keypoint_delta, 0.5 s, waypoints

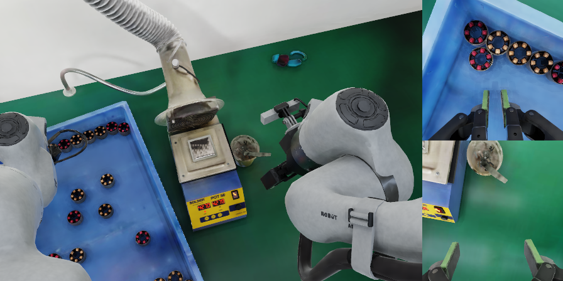R 167 726 346, -9 98 19, 87 -1 49, 90. L -436 859 404, -25 95 19, 61 0 79, 21. Camera 893, 0 86 51, 100 0 0

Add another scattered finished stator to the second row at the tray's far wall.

R511494489493499500499500508 L657470401560506516482505481
